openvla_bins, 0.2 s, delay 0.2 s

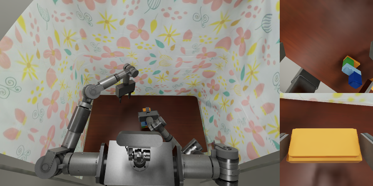R 56 141 1336, -7 -29 95, 99 -10 4, 62. L -121 50 1299, -12 75 65, 76 -36 55, 80. Camera 1358, -2 -54 -84

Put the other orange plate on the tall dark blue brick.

125 147 127 127 127 126 68 128 128 128 128 128 128 255
